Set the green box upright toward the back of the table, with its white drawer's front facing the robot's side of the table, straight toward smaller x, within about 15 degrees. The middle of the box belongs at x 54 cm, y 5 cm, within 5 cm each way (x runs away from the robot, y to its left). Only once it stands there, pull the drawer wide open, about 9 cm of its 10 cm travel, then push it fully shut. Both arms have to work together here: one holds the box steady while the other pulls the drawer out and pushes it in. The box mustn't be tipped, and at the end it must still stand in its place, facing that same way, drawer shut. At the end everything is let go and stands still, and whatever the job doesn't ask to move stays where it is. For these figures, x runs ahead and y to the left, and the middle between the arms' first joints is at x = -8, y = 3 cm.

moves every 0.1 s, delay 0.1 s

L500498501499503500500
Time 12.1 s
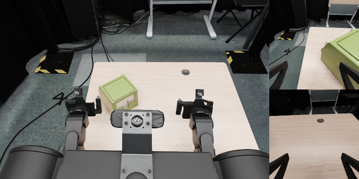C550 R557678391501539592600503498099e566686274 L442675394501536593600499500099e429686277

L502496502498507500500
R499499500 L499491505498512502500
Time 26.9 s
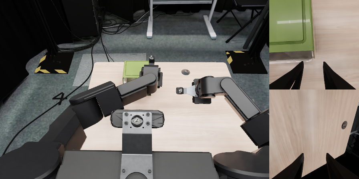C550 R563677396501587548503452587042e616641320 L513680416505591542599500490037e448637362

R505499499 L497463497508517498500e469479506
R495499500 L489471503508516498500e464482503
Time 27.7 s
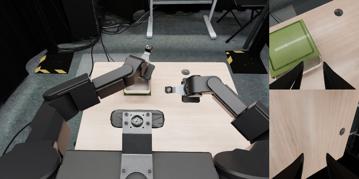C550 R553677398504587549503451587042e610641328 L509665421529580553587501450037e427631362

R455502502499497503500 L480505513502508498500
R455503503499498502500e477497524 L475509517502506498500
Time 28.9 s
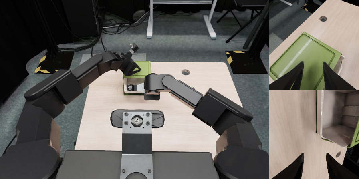C550 R512681405502588548503452588042e583642349 L498670435564565540553500415037e415626360

R478508506e483488514 L485502512501500500500
R482504506 L489500509501501500500
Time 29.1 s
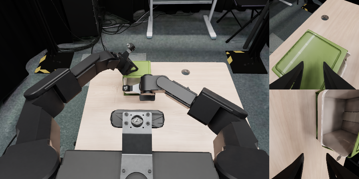C550 R509683406502588548503452588042e579642351 L495671437565564540553499415037e415625360

R481504503 L491499508
R484504500 L493498507501500501500
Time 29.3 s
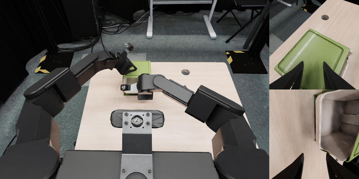C550 R506684407502588548503452588042e577640353 L493672438566564539552499415037e415624361

R487504501 L497497505
R488504502e492490508 L498498504
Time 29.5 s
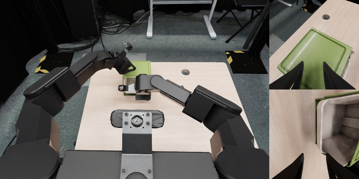C550 R504685407502588547503453588042e575640353 L493672439566564539551499414037e415624361

R487504502e492488509 L500497503
R488502502 L501497502
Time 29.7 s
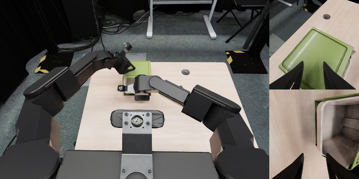C550 R503686408503588548503452588042e575639354 L492672439566564539552500414037e415624361

R487503502 L501497502
R488504500 L501497502
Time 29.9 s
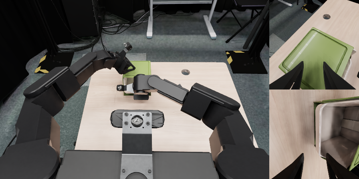C550 R502686409503588548503452588042e573638355 L492671439566564539552500414037e415624361

R491502499
R493500499e497494504
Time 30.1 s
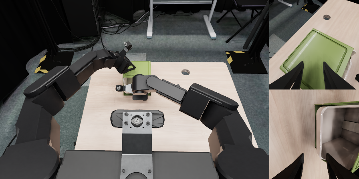C550 R501687409502588548503452588042e573638355 L493671439566564540551500414037e415623361

R494500499e497494504
R495499500
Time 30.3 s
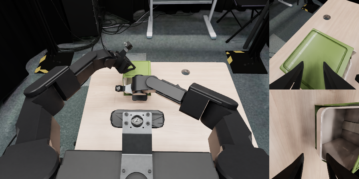C550 R501687409503588548503452588042e572638356 L493671439566564540551500414037e415623361

R496499500
R496500499
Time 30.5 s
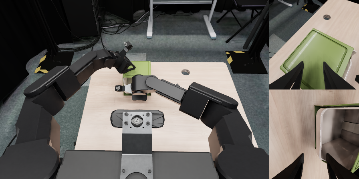C550 R501687409502588548503452588042e572637356 L492671439566564540551500414037e415623361

R497500500
R497499500
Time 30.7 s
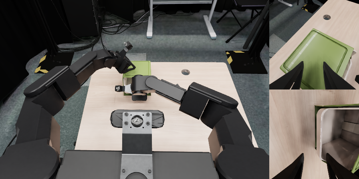C550 R500687409502588548502452588042e572637356 L492671439566564540551500414037e415623361

R497499499
hold
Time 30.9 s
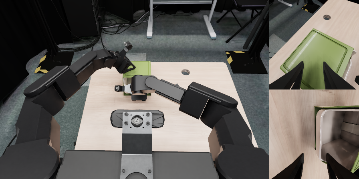C550 R500687409502588548502452587042e572637356 L492671439566564540551500414037e415623361

hold
hold
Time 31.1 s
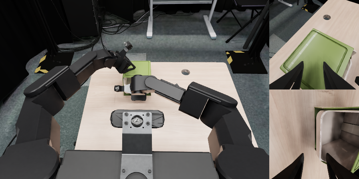C550 R500687409502588548502452588042e572637356 L493671439566564540551500414037e415623361

hold
R499504505 L499505500
R498508509 L500509500
R500513514 L499511499
